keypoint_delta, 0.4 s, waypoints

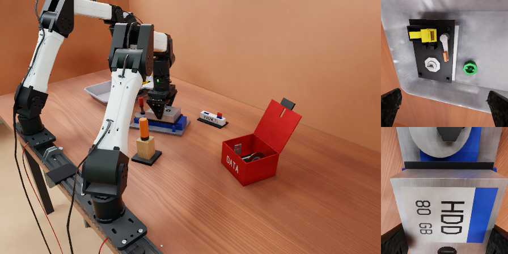R -99 457 915, 0 100 -1, 32 1 95, 74. L -278 392 1228, 12 97 23, -70 25 -67, 90. Camera 521, 0 50 87, 100 0 0

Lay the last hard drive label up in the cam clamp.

R500493498515501546487498467 L500500500497501497503499503
